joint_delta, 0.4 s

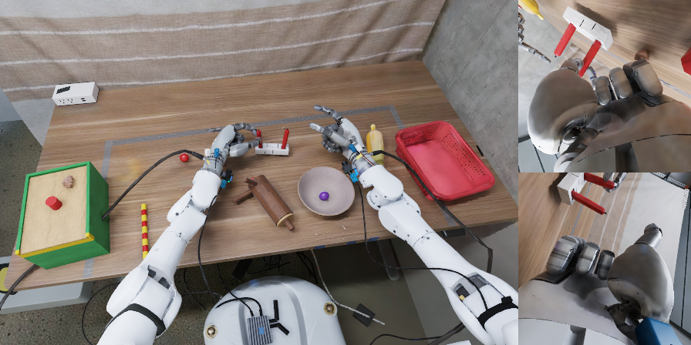R joints -49 -31 -21 -78 35 15 2, 651 -177 164, 42 91 6, -86 37 35, 95, tips -63 -111 233, -62 -224 231, -20 -142 134, 1 -143 131, 21 -149 124. L joints 23 15 48 -45 -4 -23 9, 683 -24 93, 16 -89 -43, 97 22 -8, 11, tips -60 155 216, -61 175 217, -32 149 122, -11 150 120, 9 157 113. Camera 68 86 850, 53 -10 -84, -18 -98 0

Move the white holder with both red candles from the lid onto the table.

L475463512603506449505529t494488504i495512503
